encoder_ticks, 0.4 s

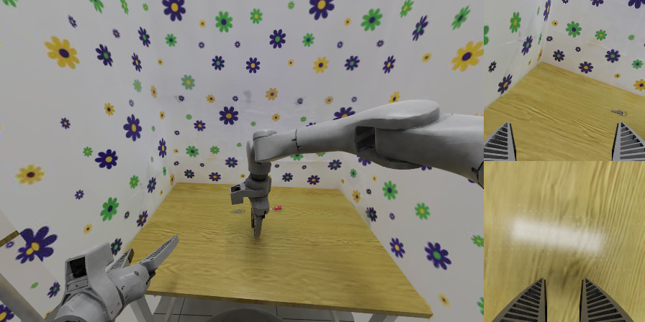R joints 25 -16 -111 -83 33 -52 59, 380 -28 54, 0 0 -100, 99 15 0, 42. L joints 141 -17 -10 -168 -16 32 -10, 209 266 169, 92 2 -38, 13 -95 28, 119. Base. Camera -122 22 594, 90 1 -44, 1 -100 1
2337,1862,785,1100,2425,1459,2717,42,3656,1856,1935,136,1865,2410,1933,119,0,0,2048

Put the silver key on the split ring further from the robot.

2336,1862,785,1100,2426,1459,2717,42,3656,1856,1935,136,1865,2410,1933,119,19,5,2050
